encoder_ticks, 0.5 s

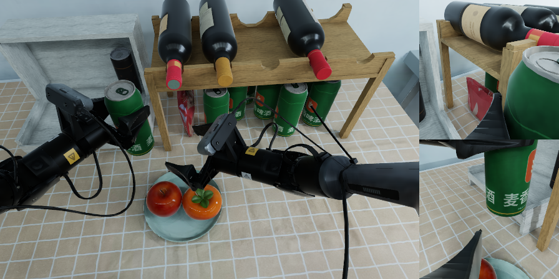R joints 27 96 -41 -43 -43 26, 335 -8 164, 53 80 -27, 83 -56 -1, 98. L joints -14 88 -43 40 -42 -34, 394 89 238, 75 -65 -11, -65 -76 5, 65. Camera 13 -37 595, 62 -4 -79, -10 -99 -3
2357,3143,1582,1558,1553,2345,98,1885,3050,1558,2503,1571,1658,65

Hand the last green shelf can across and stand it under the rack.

2376,3155,1541,1519,1561,2383,99,1782,3026,1532,2551,1567,1619,50
